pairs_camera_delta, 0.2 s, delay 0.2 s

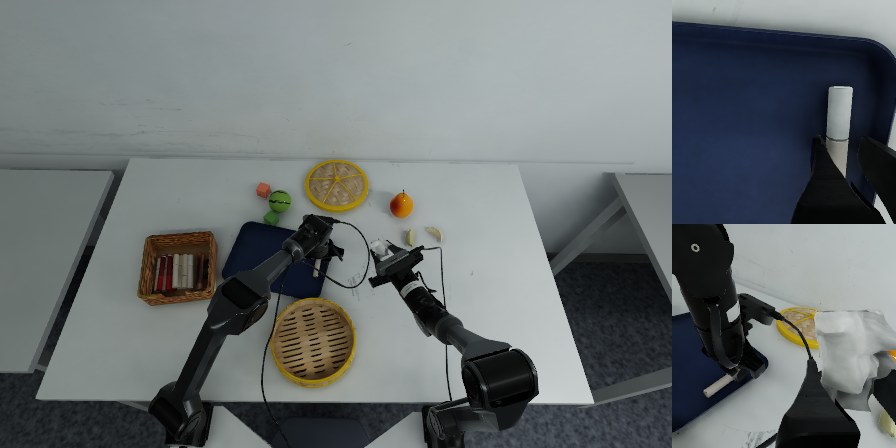R 116 66 986, -43 -61 67, 87 -47 13, 42. L -49 97 1153, 0 38 92, 99 14 -6, 30. Camera 1045, 2 -54 -84

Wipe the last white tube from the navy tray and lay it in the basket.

R: position x=+0 y=+0 z=+0 rotation rx=+0.0 ry=+0.0 rz=+0.0 grip=-4 | L: position x=-1 y=+2 z=+1 rotation rx=-0.2 ry=-0.1 rz=+0.1 grip=-4
